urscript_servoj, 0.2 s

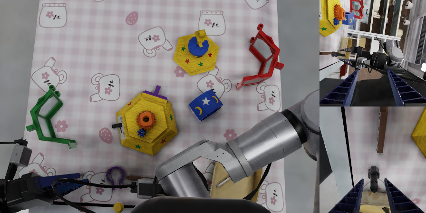R joints -82 -30 91 -130 -64 85 -60, 162 -47 43, 0 0 -100, 100 2 0, 45. L joints 32 58 -5 -105 157 72 118, 172 184 188, 34 -94 4, 15 10 98, 63. Camera 162 15 968, 21 1 -98, 3 -100 0
servoj([-1.4239, -0.5319, 1.5887, -2.2658, -1.1156, 1.4768, -1.0407]) # right
rq_move(143) # right
servoj([0.5544, 1.0056, -0.0817, -1.8329, 2.7392, 1.2589, 2.0597]) # left
rq_move(100) # left

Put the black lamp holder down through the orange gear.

servoj([-1.4028, -0.5202, 1.6171, -2.2351, -1.0832, 1.4578, -1.0519]) # right
rq_move(140) # right
rq_move(98) # left
